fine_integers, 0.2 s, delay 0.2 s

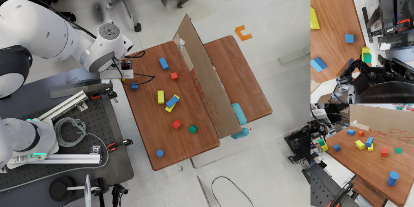R 410 212 57, -7 2 -100, -97 25 7, 63. Camera 447 -238 1029, 8 24 -97, 95 -31 0
41047,21203,5715,19000,-24486,-901,6342

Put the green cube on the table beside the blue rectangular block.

42077,21524,4839,19211,-24525,-564,2371
